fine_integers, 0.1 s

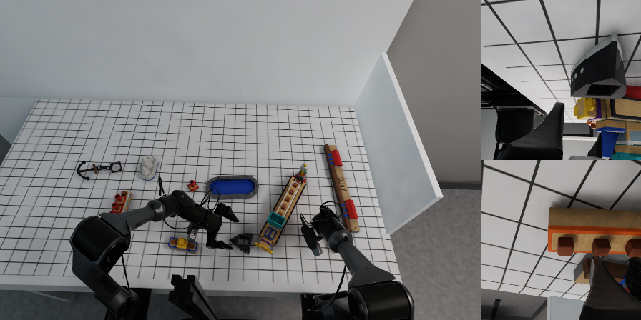R 224 -350 71, 16 -39 -91, 94 34 2, 23. L 205 -11 74, -13 -70 -71, 98 -18 0, 86. Camera -101 -35 988, 54 0 -84, 3 -100 2
22363,-35038,7072,15806,22560,-3315,2344,20503,-1116,7366,19386,16108,-8044,8607

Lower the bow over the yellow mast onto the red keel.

22364,-35039,7072,15816,22556,-3322,2384,19787,-2719,5864,19496,15932,-8214,8634
